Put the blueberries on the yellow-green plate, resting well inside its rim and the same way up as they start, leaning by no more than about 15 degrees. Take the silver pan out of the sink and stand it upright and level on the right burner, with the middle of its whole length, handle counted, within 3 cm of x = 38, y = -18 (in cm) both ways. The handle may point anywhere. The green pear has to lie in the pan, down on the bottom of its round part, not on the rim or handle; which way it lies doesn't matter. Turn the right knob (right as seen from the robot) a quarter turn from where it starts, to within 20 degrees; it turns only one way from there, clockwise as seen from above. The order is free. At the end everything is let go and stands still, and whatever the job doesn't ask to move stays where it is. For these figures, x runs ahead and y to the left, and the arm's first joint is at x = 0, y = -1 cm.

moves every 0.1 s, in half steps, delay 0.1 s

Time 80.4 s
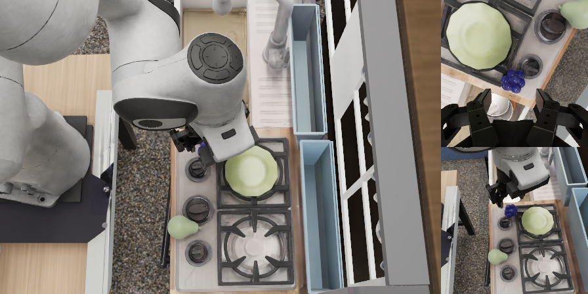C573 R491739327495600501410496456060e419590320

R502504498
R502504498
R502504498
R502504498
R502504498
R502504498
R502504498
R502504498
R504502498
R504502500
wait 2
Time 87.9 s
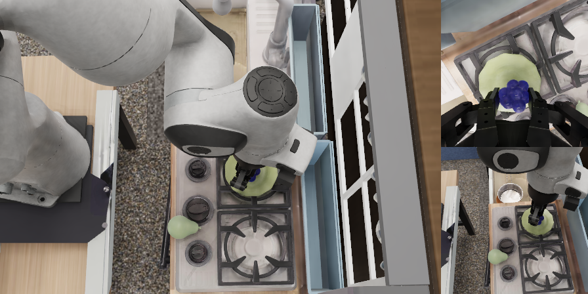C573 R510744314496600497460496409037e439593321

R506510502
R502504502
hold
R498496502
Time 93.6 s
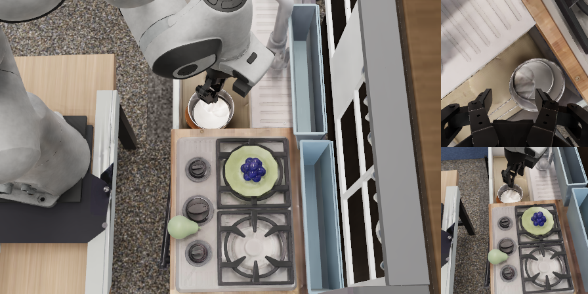C573 R498756360500600500441500419058e448598336

R508514507
R504516506
R502514504
R502510502
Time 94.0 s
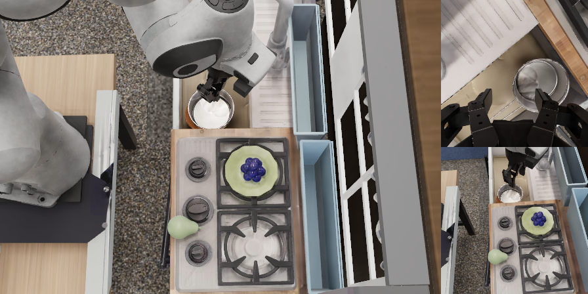C573 R499757361500600501439501421058e449598336

hold
hold
R500494498
R500494498
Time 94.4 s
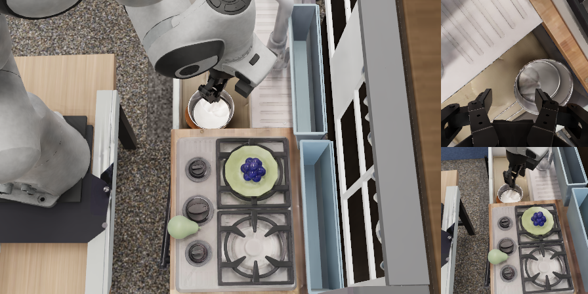C573 R499758361500600501440500420058e451599337

R498494498
R498494498
R498494498
R498494496
R500494496
R500494496
R500494496
R498494496
R498494496
R496496496
R496498496
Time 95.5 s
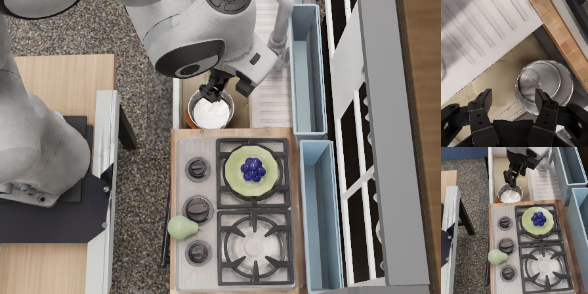C573 R500758361500600501440501420058e450599337

R496498498
hold
hold
hold
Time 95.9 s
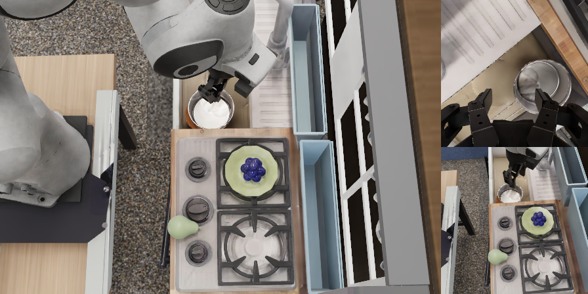C573 R499757361500600501440501420058e450599337

hold
R498518500500500500474
R498534498500500500474
R498548498500500500476
R500560498500500500492
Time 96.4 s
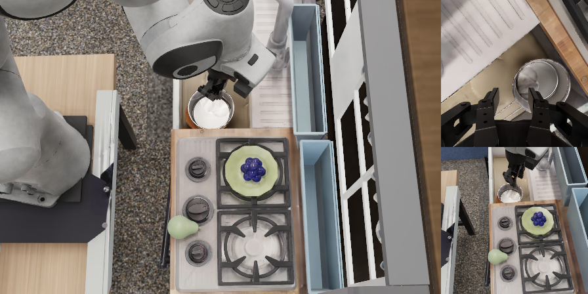C573 R499758360500600501440501420036e450599337

R502564500
R504562502
R508550503
R512538507
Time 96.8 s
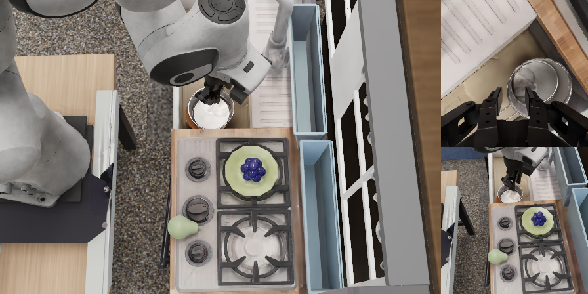C573 R497764359499600501440500420032e455602339

R516528507
R516522507
R516520507
R514522507
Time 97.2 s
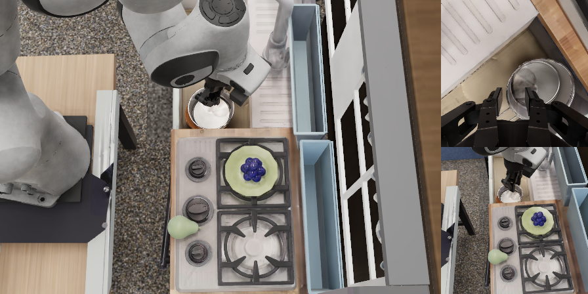C573 R497764359499600501440500420032e457603340

R510522505
R506520504
R504514502
R502506502
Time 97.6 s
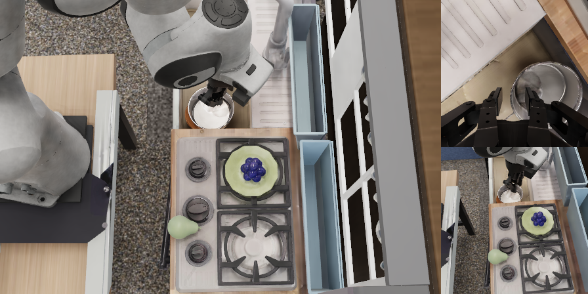C573 R499767360500600501440501420032e459605341

hold
R500492500
R498490500
R498490498
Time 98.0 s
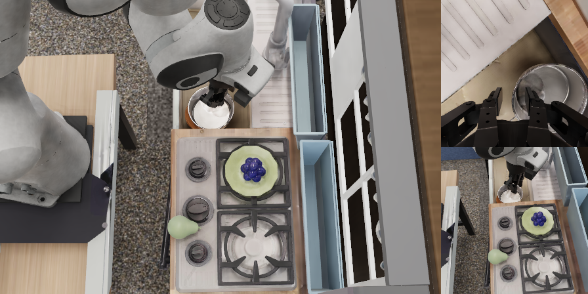C573 R499768360500600501440500420032e461606342

R498490498
R498490498
R498490500
R498490500
R496492498
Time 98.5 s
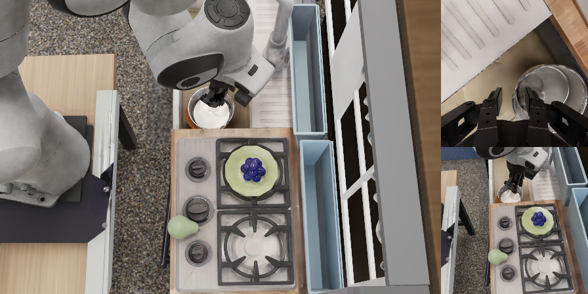C573 R500768360500600501440501420032e461606342

R494494498
R492498497
R492500497
R496500498
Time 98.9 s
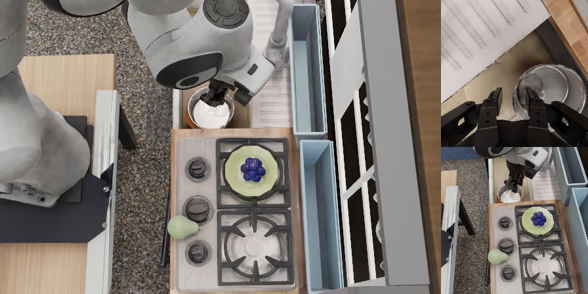C573 R499767360500600501440501420032e460605341

hold
hold
hold
R502500502500502500468
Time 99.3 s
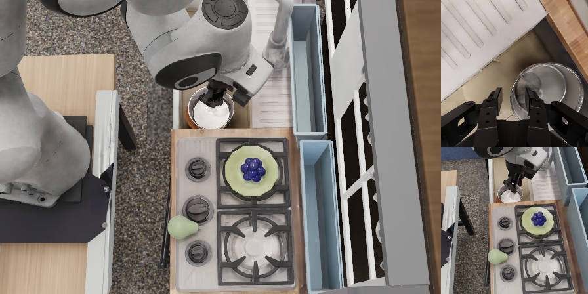C573 R499767360500600501440501420032e459605341

R502500502500502500468
R502500502500500500471
R502502502500500500487
R500502502500500500494
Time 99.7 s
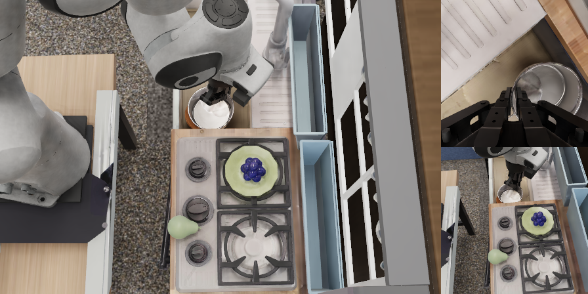C573 R499766360500600501440501420007e459605341

R500506502500500500494
R498508500500500500494
R498508500
R498508500
R498508500
R498508500
R498508500
R498508500
R498508500
R498508500
R498508500
R498508500
R498508500
R498508500
R498482500
R496456500
